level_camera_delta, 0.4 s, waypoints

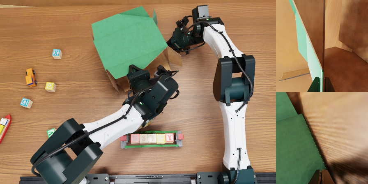R 103 861 499, -76 65 7, 62 75 -21, 0. L -30 721 335, -36 32 88, 13 95 -30, 3. Camera 882, -1 94 33, 100 1 0

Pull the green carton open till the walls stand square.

R500501500500500500500 L518502502498503499498
